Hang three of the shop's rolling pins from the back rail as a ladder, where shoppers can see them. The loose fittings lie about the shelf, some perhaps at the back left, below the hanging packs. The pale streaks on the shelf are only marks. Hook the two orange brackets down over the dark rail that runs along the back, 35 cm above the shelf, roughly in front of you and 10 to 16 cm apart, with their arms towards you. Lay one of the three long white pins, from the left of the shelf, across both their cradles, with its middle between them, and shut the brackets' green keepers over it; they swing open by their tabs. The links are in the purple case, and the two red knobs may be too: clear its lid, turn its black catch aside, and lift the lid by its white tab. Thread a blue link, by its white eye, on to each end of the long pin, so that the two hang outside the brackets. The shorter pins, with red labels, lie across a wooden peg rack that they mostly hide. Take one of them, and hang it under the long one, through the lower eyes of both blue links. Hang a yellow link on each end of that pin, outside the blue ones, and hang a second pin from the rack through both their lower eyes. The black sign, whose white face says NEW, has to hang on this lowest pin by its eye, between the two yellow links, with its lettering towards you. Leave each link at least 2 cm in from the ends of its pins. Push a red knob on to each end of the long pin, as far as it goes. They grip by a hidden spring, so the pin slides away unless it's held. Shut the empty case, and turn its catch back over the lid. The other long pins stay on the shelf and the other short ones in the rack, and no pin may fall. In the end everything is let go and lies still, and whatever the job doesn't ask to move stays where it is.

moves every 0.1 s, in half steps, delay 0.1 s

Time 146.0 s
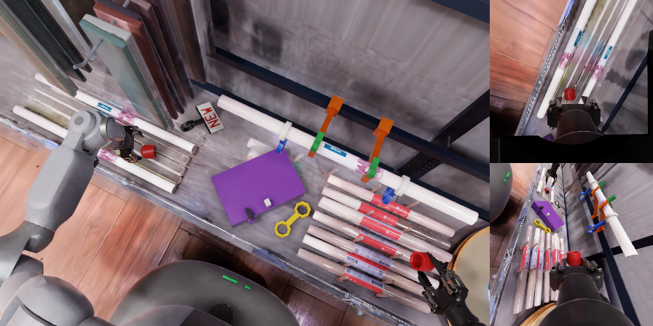C573 R611750264495551586539421548044e571699124 L421806355519597518501482598064e374729257

R576382523516564458490 L491504496
R565386529513564457490 L496506493
R541392544511556458490 L497504495
R523404551509548461490
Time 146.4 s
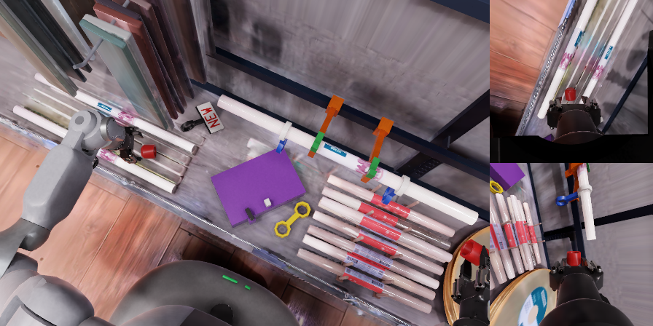C573 R628730267546538580530408526044e562707122 L420806355518597517502482598064e372727258

R497436549505528475490 Le484484508
R477468542500512487490e525540559 Le484484508
R486490521499504494490e498540535
R491500509
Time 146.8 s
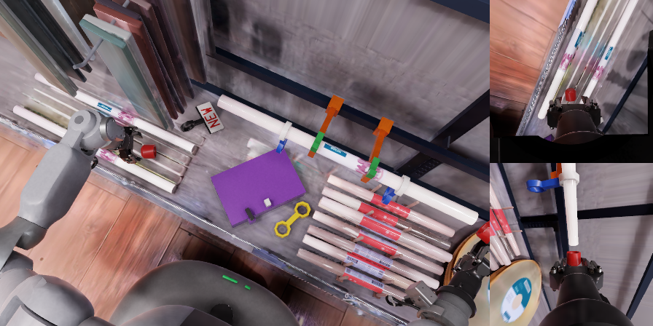C573 R628718275567526569518403519044e571712133 L420806354518597517502483598064e370725259

hold
hold
hold
hold
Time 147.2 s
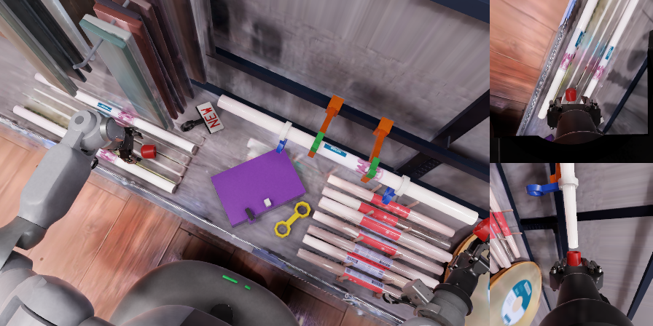C573 R628718275567526570518403519044e570714134 L420806354518597517502483598064e370725259

hold
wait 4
L507520501500496500500
L512540501500492500500
L516554500499494498500
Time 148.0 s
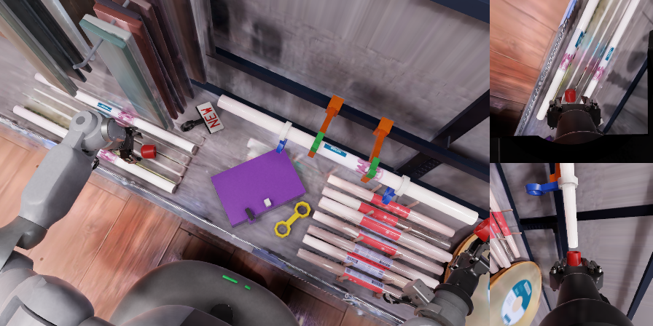C573 R629718275567526570518403518044e570714134 L420809355517597518500482598064e371726259

L513558507
L508544507
L506530503
L505512504500500500468
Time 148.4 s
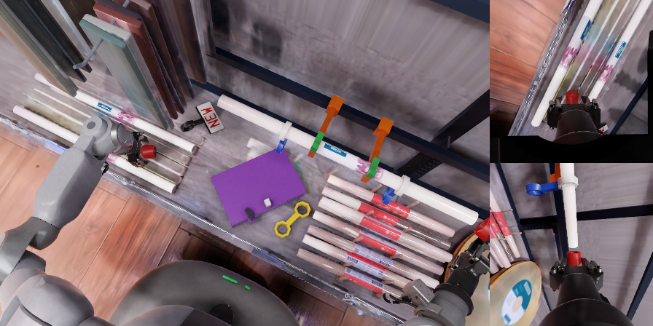C573 R629718275567526570518403518044e570714134 L422818356517597517498483598064e376729259

L503502501500500500468
L504500500500500500478
L504500500500500500486
L504500500500500500486
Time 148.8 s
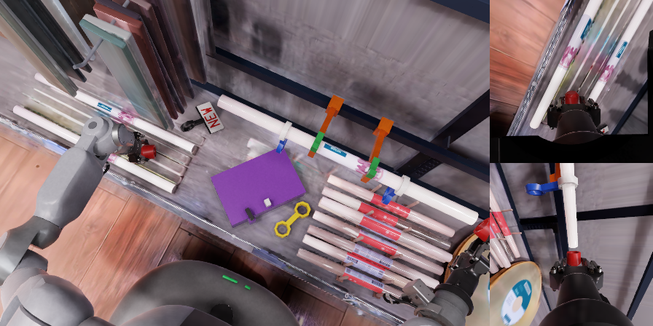C573 R629718275567526570518403518044e570714134 L422819356517597517498483598046e376730260

L504500500500500500486
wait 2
L502480499
L500460500
L504422498508500502490
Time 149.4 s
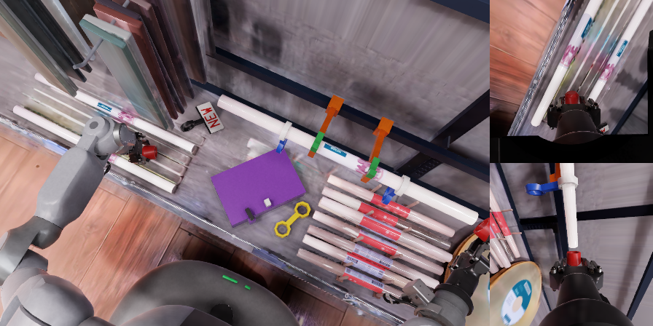C573 R629718275567526570518403518044e570714134 L423818355517597517498483599046e376729259

L509398491515500503490
L543392470536504504490
L565394456553506506490
L602404448560510498490
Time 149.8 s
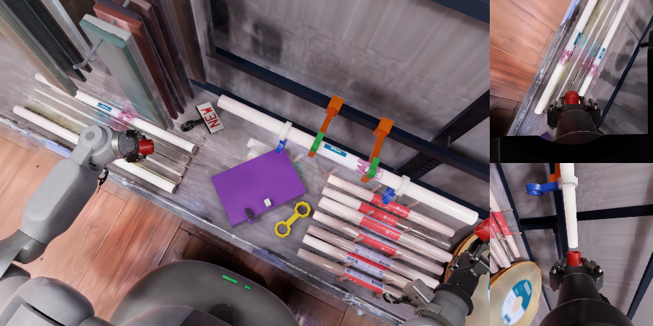C573 R629718275567526570518403518044e570714134 L426799352512593534498465594046e370727249

L613404465565512490490e537536353
L614412476562512485490e561540354
L613416483561512483490
L605414496563510482490
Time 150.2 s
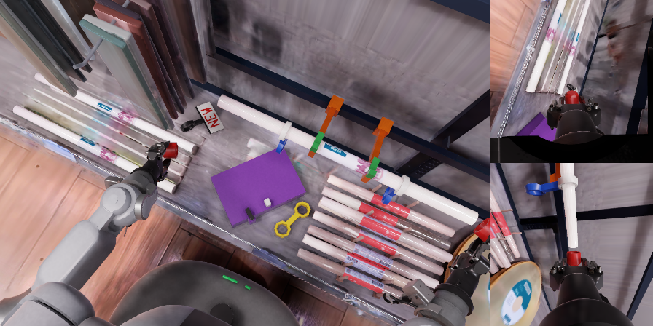C573 R629718275567526570518403518044e570714134 L451778347523561576501422562046e377733220

L605418496560510481490e548512436
L587412506558506485490
L578408511557506488490
L561394522554504491490
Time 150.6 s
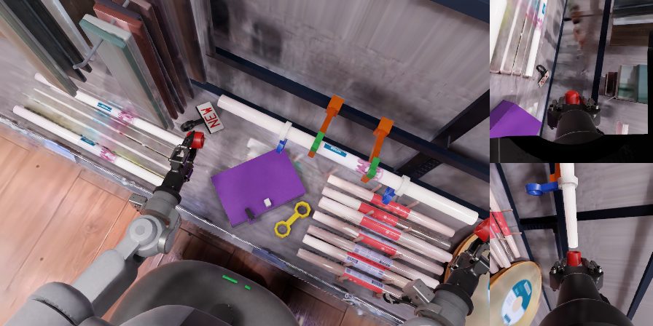C573 R629718275567526570518403518044e570714134 L470756348533518593493403521046e385736211

L545390526549502494490e514520540
L525378530545502499490e498512551
L512378530540502503490
L497386529534500504490
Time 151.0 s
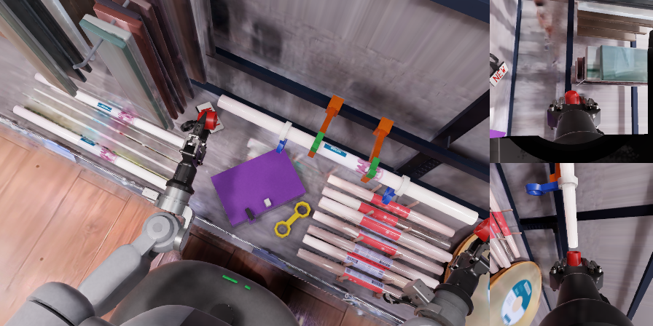C573 R629718275567526570518403518044e570714134 L477736353535490593491401492046e388739217

L487394527528500506490
L494426514518500504490
L506452503511500503490
L506480499
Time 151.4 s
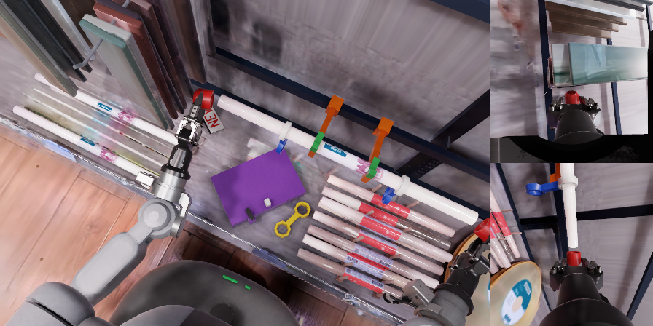C573 R629718275567526570518403518044e570714134 L476718357535475590494403476046e387739223

L502490499
hold
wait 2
R493500504 L504500498
R485502506496500497490 L507502496501502502490
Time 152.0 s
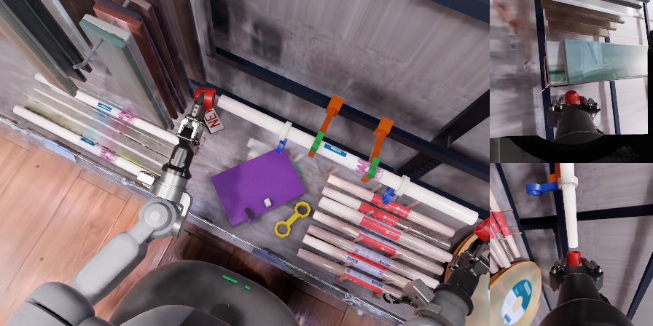C573 R629718275567526570518403518044e570714134 L477716356535475590495403475046e387740224

R480502509e482528514 L509504495
R477500512e473540517 L512504493
R477500512 L516502492
R482500509 L511500494
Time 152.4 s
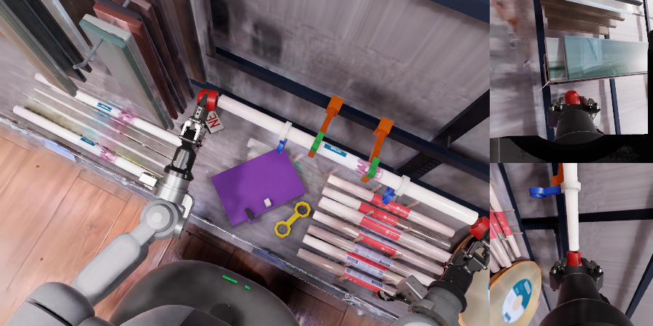C573 R626718277568526569517404520044e567719137 L479717355537475590495403474046e387740224

R492500506e469534514 L504502500
R498500505e459544517 L502500504
R505498509 L506500511
R509498513 L508502516e504504520
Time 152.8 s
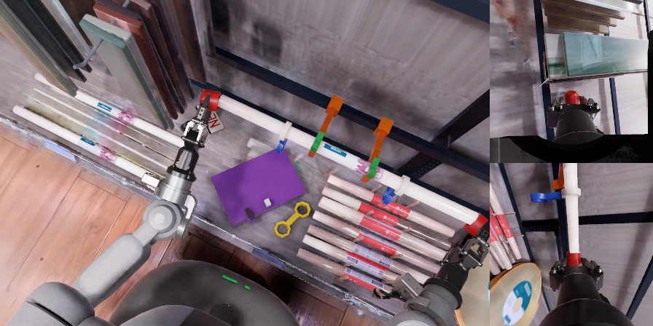C573 R625718278567526569517404520044e562725139 L480716355536475590495403474046e386740225

R503500514500484500490e470522503 L511502512500516500490e474490528
R498502513500466500490e462510480 L513502507501532502490
R505500502503466501490 L504502507502534504490
R505500502499466498490 L505504504501536502490
